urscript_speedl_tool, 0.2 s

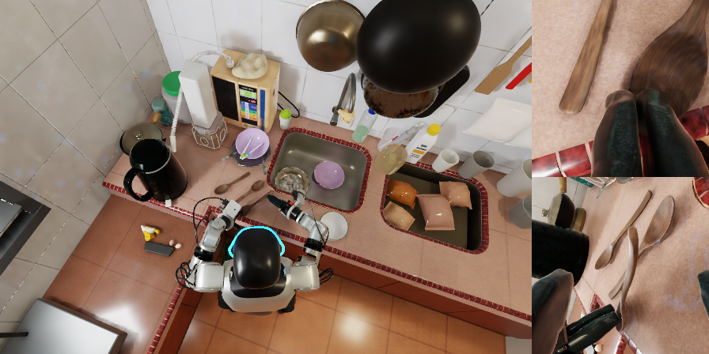R 55 1041 446, -70 29 66, 49 86 15, 73. L -98 1103 416, 40 65 65, 81 9 -59, 0. Camera 1120, 2 88 47, 100 -2 0

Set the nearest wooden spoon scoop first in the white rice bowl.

speedl(in_tool([-0.001, -0.001, 0.001, 0.00, 0.00, 0.00]), a=5) # right
rq_move(0) # right
speedl(in_tool([0.000, 0.000, 0.000, 0.00, 0.00, 0.00]), a=5) # left
rq_move(255) # left
